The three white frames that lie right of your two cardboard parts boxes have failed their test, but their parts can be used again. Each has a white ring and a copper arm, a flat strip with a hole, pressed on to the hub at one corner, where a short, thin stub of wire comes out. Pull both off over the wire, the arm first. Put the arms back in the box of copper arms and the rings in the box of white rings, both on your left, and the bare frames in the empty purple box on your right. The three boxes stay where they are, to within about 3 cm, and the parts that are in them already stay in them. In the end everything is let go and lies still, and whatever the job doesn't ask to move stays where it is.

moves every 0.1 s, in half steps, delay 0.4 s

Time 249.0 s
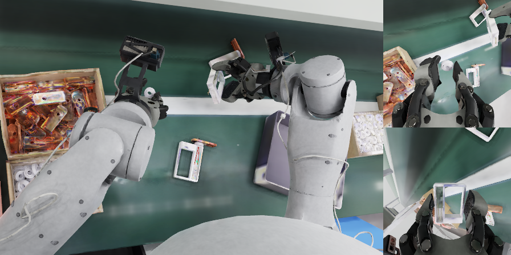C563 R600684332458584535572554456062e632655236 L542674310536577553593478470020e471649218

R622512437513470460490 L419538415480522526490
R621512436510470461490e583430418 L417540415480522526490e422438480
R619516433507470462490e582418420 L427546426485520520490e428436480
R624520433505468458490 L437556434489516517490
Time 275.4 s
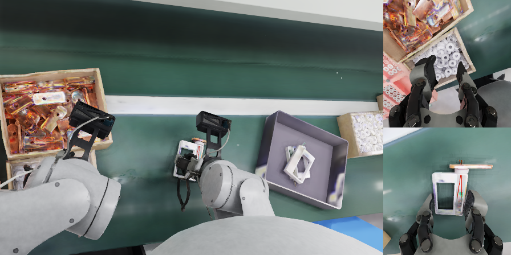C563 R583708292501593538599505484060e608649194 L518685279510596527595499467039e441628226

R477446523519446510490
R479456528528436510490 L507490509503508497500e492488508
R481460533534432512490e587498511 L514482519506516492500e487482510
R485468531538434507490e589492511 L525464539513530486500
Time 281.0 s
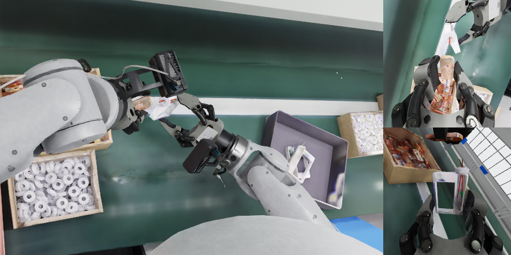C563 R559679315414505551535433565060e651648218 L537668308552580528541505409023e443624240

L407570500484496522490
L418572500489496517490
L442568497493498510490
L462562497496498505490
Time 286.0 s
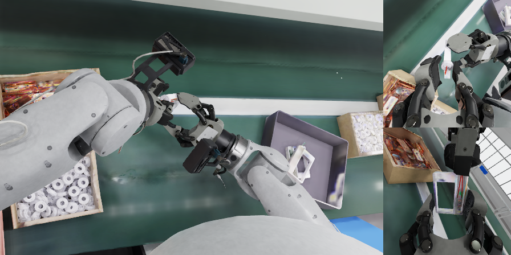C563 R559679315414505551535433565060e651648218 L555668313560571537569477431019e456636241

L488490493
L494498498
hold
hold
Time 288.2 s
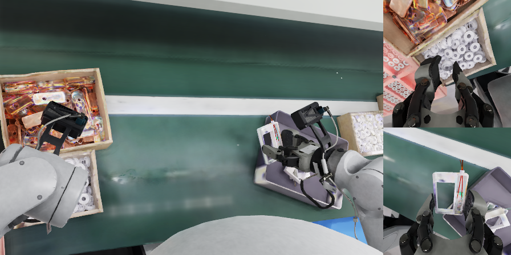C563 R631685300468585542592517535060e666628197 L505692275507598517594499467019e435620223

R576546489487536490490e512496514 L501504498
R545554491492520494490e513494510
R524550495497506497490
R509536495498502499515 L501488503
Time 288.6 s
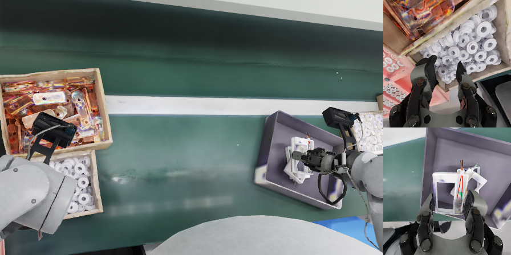C563 R655690296496594533599509489060e665629197 L503698274506599516595499468035e435620220

R503520499500500500515 L504476506
R499506502500500500513 L503482508
L502494505
hold
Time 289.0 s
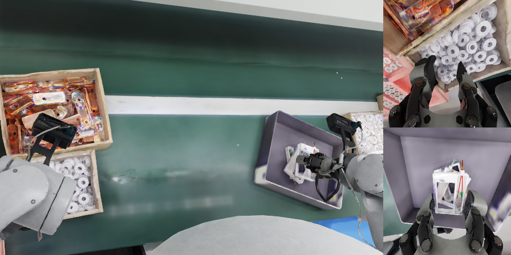C563 R661700294501596529598506479060e666629198 L503697273506599515595499468035e435620220

hold
hold
R502486501500500500506 L507472505
R500474500500500500506 L511444509
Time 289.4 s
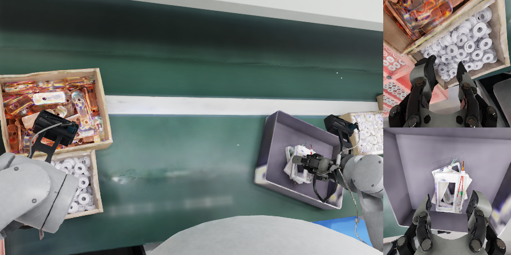C563 R661701294501596529598506479073e666629198 L503695274506599516595499468035e434619222

R501444503 L513444514
R502424501 L510460513
R502414505 L506482507
R503414503e532456501 L503494503
R503434503e536450502 Le494486515
R506456501 Le493482517
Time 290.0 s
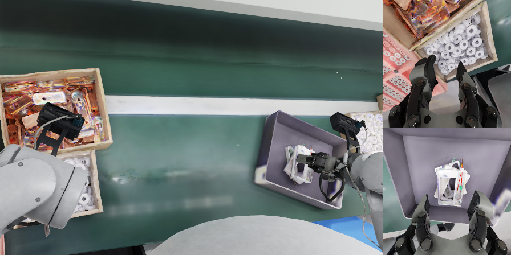C563 R661691294500596529598506479079e668626198 L505686275506599515595499468035e434618224

R501480498
R500492500e507488499
Re505490498
hold
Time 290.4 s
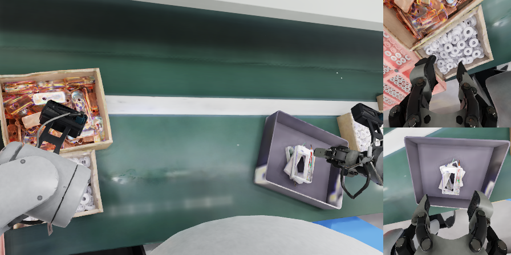C563 R661678295500596529598506479079e672621198 L506685276507599516595499468035e434617226

hold
hold
hold
hold
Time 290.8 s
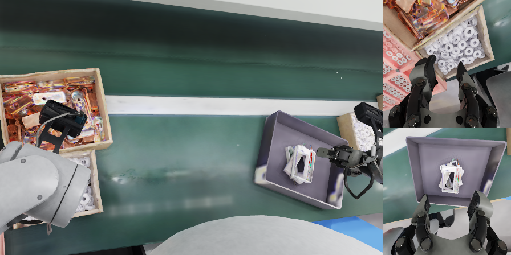C563 R661677294501596529598506479079e673619199 L506685276507599516595499468035e433616226

hold
hold
hold
hold
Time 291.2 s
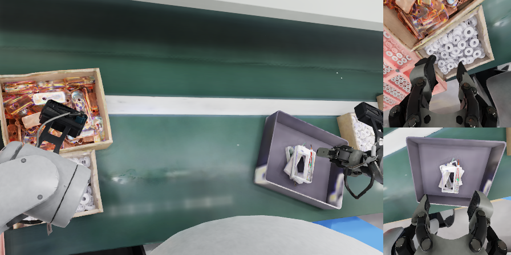C563 R661677294501596529598506479079e673619198 L506685276506599516595499468035e433616226

hold
hold
hold
hold
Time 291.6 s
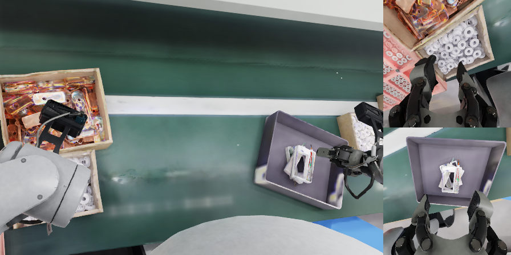C563 R661677295501596529598506479079e673619198 L506685276506599516595499468035e433616226

hold
hold
hold
hold
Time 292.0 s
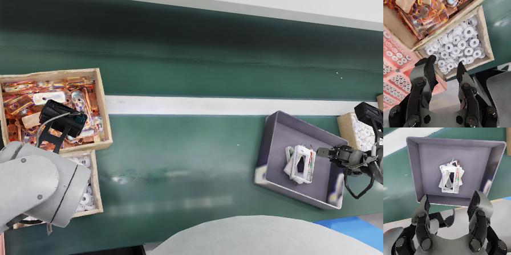C563 R661677295501596529598506479079e673619198 L506685276506599516595499468035e433616226

done
